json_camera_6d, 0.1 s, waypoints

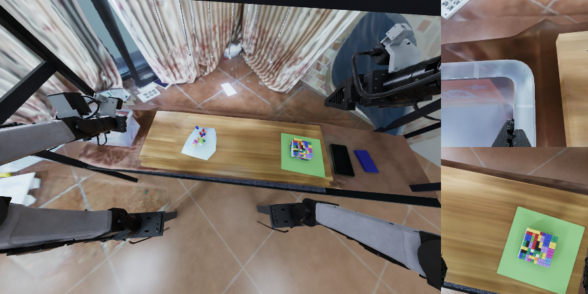R 328 -120 322, -7 -8 99, 100 -7 6, 94. L -423 -123 556, 2 -35 94, 99 16 4, 2. Camera 550, 2 -41 -91
{"right": {"position": [0.328, -0.120, 0.322], "rotation": [-0.066, -0.994, -0.084, 0.995, -0.072, 0.063], "gripper": 0.094}, "left": {"position": [-0.423, -0.123, 0.556], "rotation": [0.168, -0.924, -0.345, 0.986, 0.163, 0.044], "gripper": 0.002}}

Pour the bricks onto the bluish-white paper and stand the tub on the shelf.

{"right": {"position": [0.328, -0.120, 0.321], "rotation": [-0.066, -0.994, -0.084, 0.995, -0.072, 0.063], "gripper": 0.094}, "left": {"position": [-0.421, -0.117, 0.561], "rotation": [0.153, -0.933, -0.327, 0.987, 0.160, 0.006], "gripper": 0.000}}
